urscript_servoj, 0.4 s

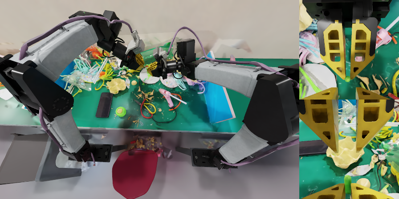R joints 24 113 77 4 -59 -27, 393 18 176, 6 96 -27, 100 -6 -2, 5. L joints -17 121 117 -70 50 68, 396 54 209, -6 -78 -62, -100 6 1, 15. Camera 57 -3 550, 42 3 -91, 4 -100 -2
servoj([0.4128, 1.9711, 1.3445, 0.0707, -1.0298, -0.4714]) # right
rq_move(242) # right
servoj([-0.2994, 2.1128, 2.0459, -1.2247, 0.8679, 1.1922]) # left
rq_move(214) # left

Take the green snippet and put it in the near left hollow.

rq_move(255) # right
servoj([-0.2978, 2.1145, 2.0419, -1.2085, 0.8769, 1.1828]) # left
rq_move(215) # left
